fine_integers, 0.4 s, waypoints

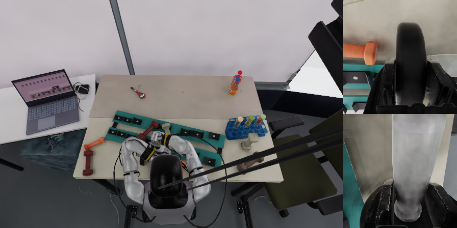R 225 90 56, -29 24 -93, -90 25 35, 32. L 167 -14 83, 23 -7 -97, 28 96 0, 27. Camera -126 -12 1092, 53 -2 -85, -4 -100 -1
22497,9041,5634,17749,-24118,-5695,3175,16708,-1362,8340,4073,28755,-513,2730

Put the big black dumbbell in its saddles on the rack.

25053,8489,11577,17310,-26169,-6042,0,17868,-2768,12415,5522,27299,-565,0
